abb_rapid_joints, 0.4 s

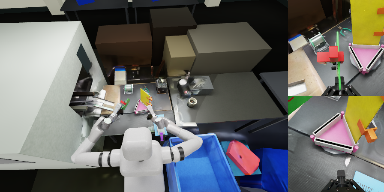R joints 28 48 -50 -127 87 45 -51, 415 -94 125, 63 30 -71, 44 -90 1, 0. L joints -12 59 18 -129 -58 48 10, 464 166 216, 78 -39 -50, -54 -82 -20, 4. Camera -110 -30 1330, 53 -2 -85, -6 -100 -2
T_ROB_R: MoveAbsJ [27.8,48.3,-49.8,-127.1,86.7,44.8,-51.2], vmax, fine, tool0;
T_ROB_R: g_MoveTo 0.0;
T_ROB_L: MoveAbsJ [-12.5,59.4,17.8,-129.4,-58.2,48.3,10.5], vmax, fine, tool0;
T_ROB_L: g_MoveTo 3.7;

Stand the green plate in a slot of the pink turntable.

T_ROB_L: MoveAbsJ [-31.6,41.9,25.6,-122.4,-78.2,67.8,35.4], vmax, fine, tool0;
T_ROB_L: g_MoveTo 0.0;
